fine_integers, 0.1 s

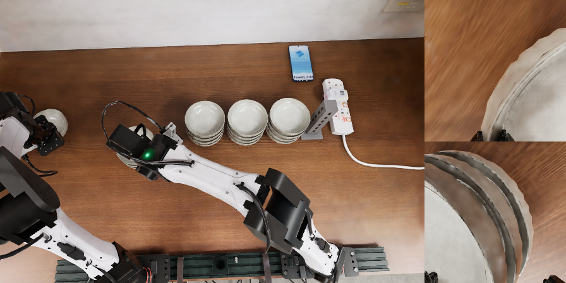R 294 207 97, 33 29 -90, -62 -65 -44, 51. L 382 514 48, 27 18 -94, 78 53 33, 10. Camera 66 24 793, 36 0 -93, -4 -100 -1
29355,20680,9736,-25180,10259,-2728,5143,38198,51439,4784,13820,26075,4399,960

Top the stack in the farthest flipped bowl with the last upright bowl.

29294,20691,10616,-25185,10257,-2727,5172,38032,50696,6567,13881,25914,4573,0
